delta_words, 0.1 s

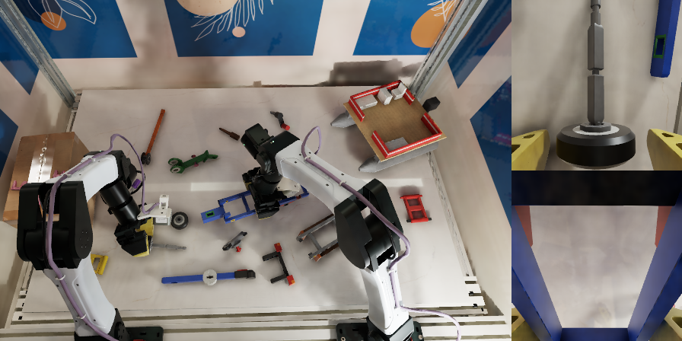R 1 848 369, -26 96 -10, 35 -1 -94, 64. L -275 874 261, 32 80 -51, 12 -57 -81, 64. Camera 905, 0 88 48, 100 0 0

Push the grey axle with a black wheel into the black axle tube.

R right 0 close 41 L left 1 down 2 near 1 cw 1 open 1
